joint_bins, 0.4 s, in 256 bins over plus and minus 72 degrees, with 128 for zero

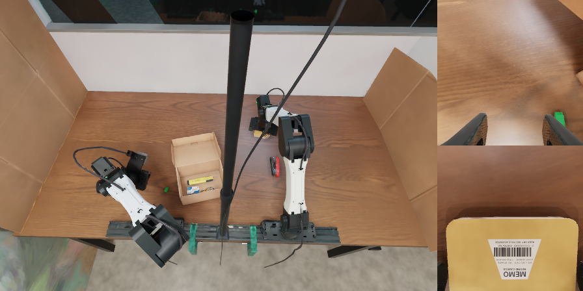R joints 10 132 94 -34 8 21, 497 -196 15, 33 -9 -94, -24 -97 1, 90. L joints 46 51 31 -50 35 57, 185 317 129, 62 -17 -77, -26 -97 1, 39. Camera -198 18 945, 54 1 -84, 2 -100 1

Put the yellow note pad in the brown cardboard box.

128 126 131 126 128 128 180 128 128 128 128 128 128 108
